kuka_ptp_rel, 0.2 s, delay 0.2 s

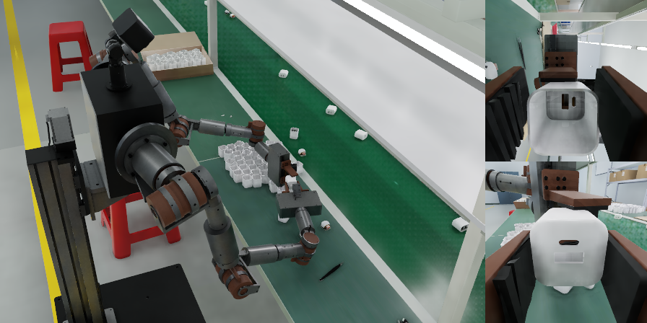R joints -78 92 98 -62 94 71 -107, 511 -35 141, 24 97 1, 97 -24 0, 35. L joints -115 -96 101 -57 -95 60 9, 531 1 144, 11 -99 1, 1 1 100, 36. Camera -241 -1458 1342, 30 77 -56, 93 -37 0

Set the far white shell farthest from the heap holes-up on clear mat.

R: GRIP(29.4)
L: PTP_REL {A1 0.02, A2 -0.09, A3 -0.03, A4 0.01, A5 -0.08, A6 0.02, A7 -0.01}
L: GRIP(32.9)
